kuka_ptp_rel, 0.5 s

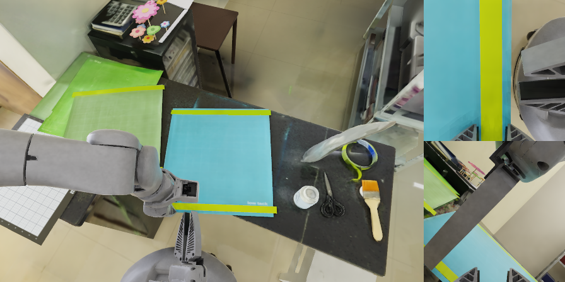R joints -92 -5 -20 -95 -52 10 -42, 386 -109 40, 100 0 0, 0 -72 69, 24. L joints -47 0 121 -85 -81 58 -17, 422 -53 16, 1 -1 -100, -100 1 -1, 23. Camera 289 -203 707, 45 6 -89, 4 -100 -5

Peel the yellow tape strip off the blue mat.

R: GRIP(24.5)
L: PTP_REL {A1 0.00, A2 -0.09, A3 0.03, A4 0.16, A5 -0.07, A6 -0.04, A7 -0.17}
L: GRIP(12.2)
